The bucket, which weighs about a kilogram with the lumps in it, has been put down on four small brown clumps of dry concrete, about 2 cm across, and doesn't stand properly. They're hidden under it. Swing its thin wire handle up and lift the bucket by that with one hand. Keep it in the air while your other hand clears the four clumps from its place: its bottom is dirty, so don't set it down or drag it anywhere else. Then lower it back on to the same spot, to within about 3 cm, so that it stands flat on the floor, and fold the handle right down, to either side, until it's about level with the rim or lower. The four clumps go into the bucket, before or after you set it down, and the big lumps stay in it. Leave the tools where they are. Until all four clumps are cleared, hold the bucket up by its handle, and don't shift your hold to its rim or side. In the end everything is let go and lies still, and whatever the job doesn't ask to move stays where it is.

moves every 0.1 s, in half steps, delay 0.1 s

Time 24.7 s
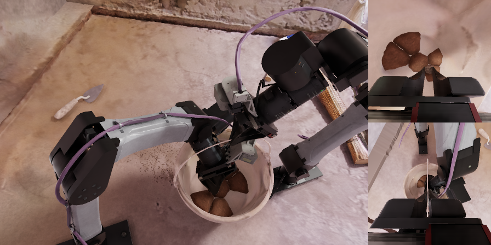C553 R522613320429568482474498597002 L522668316550575458488458410020

hold
L497502501501498503514
L497502501501498503513
L497502501502498501511
R498496499 L497502505
R498496499 L497502505
R497496501 L497502505
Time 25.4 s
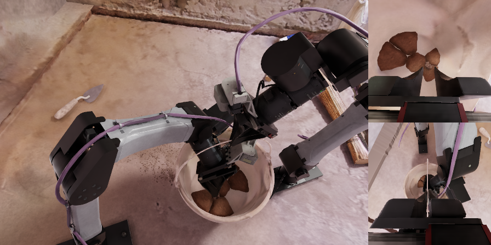C553 R523613320429568483474498597002 L522668315550575457487457411031

R497496501 L499494506498490504500
R498496499 L501486507494482504500
R498496499 L506476507489474504500
R498496499 L507468508488470503500
L512456508486466502500
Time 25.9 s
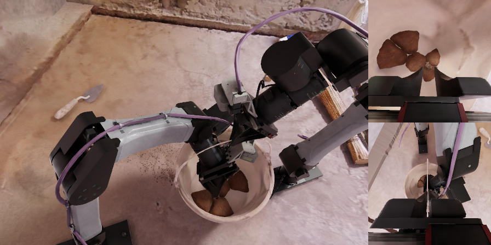C553 R523613320429568483474498597002 L523668315550575458495454411031

L513448510485464500500
L515438516486464498500
L515430520486464496500
L515422525487462494500
L518414528488462492500
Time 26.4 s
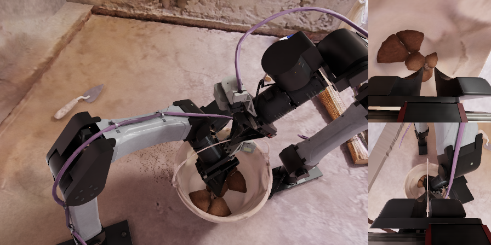C553 R522613320428567483474498597002 L523665315553575461517446418031

L519404535491462491500
L516400538490464493500
L510396546490462493500
L506390553492462494500
L497380569493464497500
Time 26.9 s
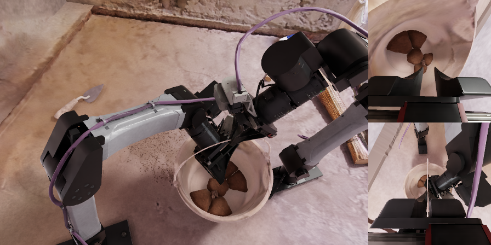C553 R522613320428568483475498597002 L523655321558575467537440429031

L491374582495466497500
L482384602501472498500
L471402610504478502500
L465436605513486500500
L463460600524494496500
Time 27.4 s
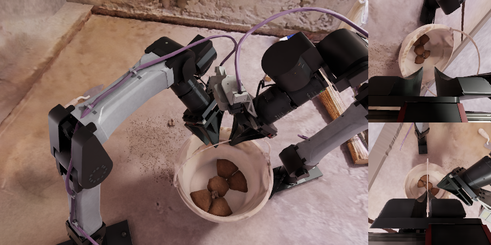C553 R522613320429568483475498597002 L517634337559577476555440442031

L458474586526498496500
L460498583526504501516
L461520579527506504516
L461536575525508507509
L471526557522508506500
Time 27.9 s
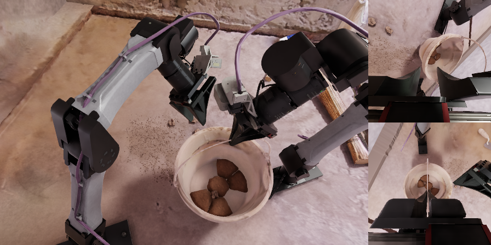C553 R522613320429568483475498597002 L509634352557581488559450437047

L473536558519508507500
L473548563518508508500
L470560570517508512500
L475546555511506509500
L476548553513506510500
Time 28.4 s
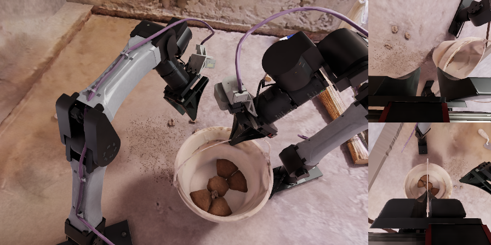C553 R522613320428568483475498597002 L503643363550586495559461430047

L474550556516508509500
L471560564517506510500
L475550550514506508500
L475554546513504510500
L475558550516506509500
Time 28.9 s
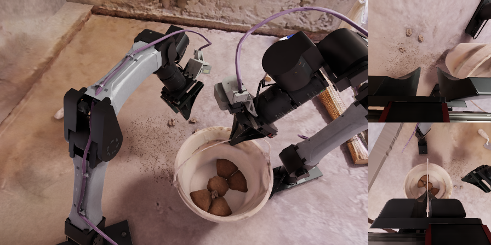C553 R522613320428568483475498597002 L499654372544590501560472425047

L471568555517506510500
L472552542513504510500
L472554542513504510500
L474558547516504509500
L469570554517504512500
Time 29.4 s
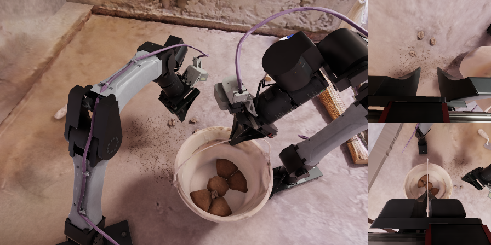C553 R522613320428568483475498597002 L496665379538592510559484421047

L471556539510502511500
L474558537508504510500
L480556539511504509500
L482558540510504507500
L479556532507502508500
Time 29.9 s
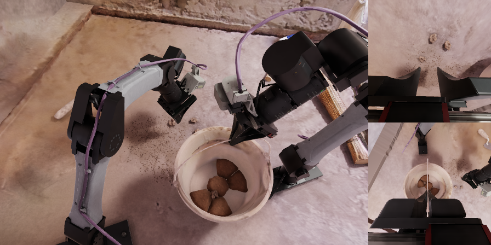C553 R522613320428568483475498597002 L492677386532593517558495419047

L482536525505502504500
L489528519
L496526518
L498528514
L497528512
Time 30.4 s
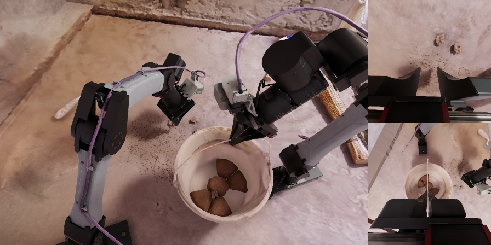C553 R522613320428568483475498597002 L491685389530593520558499418047

L497526512
L499522513
L499522511
L499522511
L499518511
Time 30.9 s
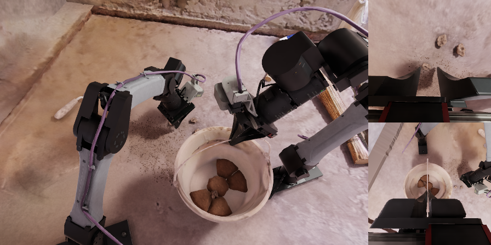C553 R522613320428568483475498597002 L491689389529594520558499418047

L499512511
L499506511
L499504511
L499504511
L499504511
L499502511
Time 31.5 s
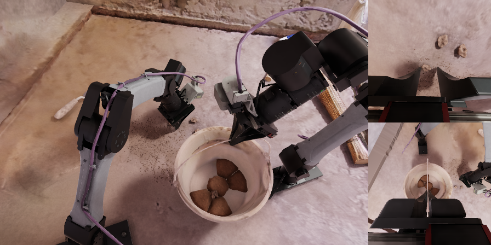C553 R522613320428568483475498597002 L491690389529594519558499418047

L500500509
L502494510
L503494508
L503494508
L506494507
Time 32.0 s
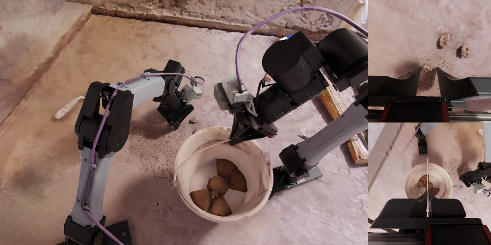C553 R522613320428568483475498597002 L490691390529594519558499418047

L505494504
L505494503
L504494502
L504496502
hold
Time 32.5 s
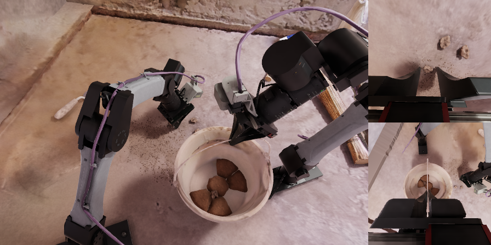C553 R522613320428568483475498597002 L490691391530593519557499418047

hold
hold
L501498498500500500460
L501498498500500500460
L501498498500500500472
L501498498500500500481
